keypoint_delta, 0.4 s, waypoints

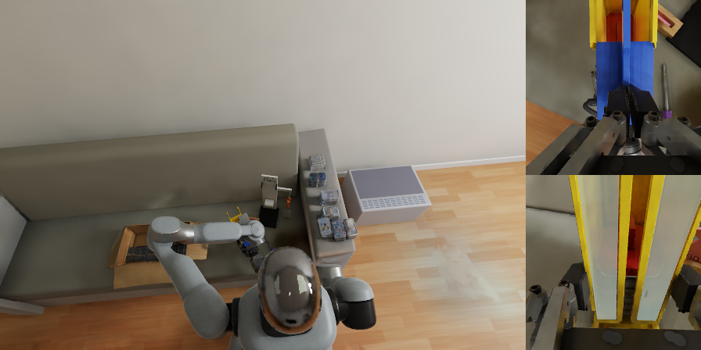R -158 1472 579, -46 22 86, 88 0 47, 61. L -119 1333 513, -17 94 30, 88 0 48, 6. Camera 1534, -2 83 56, 100 3 0

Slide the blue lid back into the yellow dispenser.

R500500500537500520464500481 L495500508495501497505501503
